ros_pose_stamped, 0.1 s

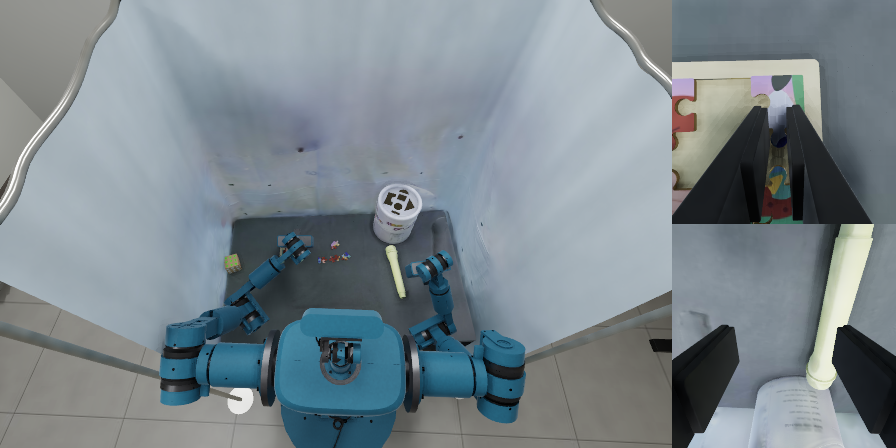R 417 -300 123, 26 5 -96, -19 98 0, 54. L 580 199 18, 41 0 -91, 4 -100 1, 9. Camera -124 6 1382, 51 2 -86, 4 -100 0
right_pose: {position: {x: 0.4166, y: -0.3003, z: 0.1231}, orientation: {x: -0.096, y: 0.986, z: 0.012, w: 0.132}}
right_gripper: {position: 0.0539}
left_pose: {position: {x: 0.5799, y: 0.1986, z: 0.0184}, orientation: {x: 0.977, y: 0.019, z: 0.211, w: 0.004}}
left_gripper: {position: 0.0095}

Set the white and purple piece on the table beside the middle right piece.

right_pose: {position: {x: 0.4165, y: -0.3000, z: 0.1232}, orientation: {x: -0.097, y: 0.986, z: 0.012, w: 0.132}}
right_gripper: {position: 0.0542}
left_pose: {position: {x: 0.5801, y: 0.2004, z: 0.0165}, orientation: {x: 0.977, y: 0.018, z: 0.211, w: 0.000}}
left_gripper: {position: 0.0000}
